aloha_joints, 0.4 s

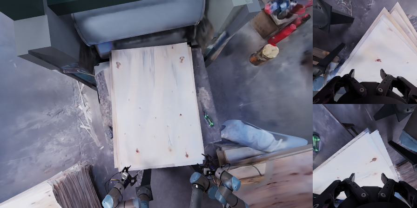R joints 43 -134 132 -83 -55 -97, 331 -263 263, 38 45 -81, -75 66 1, 88. L joints 89 -116 132 -125 -120 55, 357 327 253, 28 -50 -82, 87 50 -1, 88. Camera 778 36 1390, 10 -2 -99, -21 -98 0
[1.562, -2.027, 2.311, -2.179, -2.088, 0.956, 1.00, 0.752, -2.343, 2.304, -1.447, -0.956, -1.689, 1.00]

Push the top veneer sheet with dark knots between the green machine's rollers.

[1.587, -1.948, 2.321, -2.172, -2.166, 1.175, 1.00, 0.790, -2.313, 2.352, -1.456, -0.952, -1.815, 1.00]
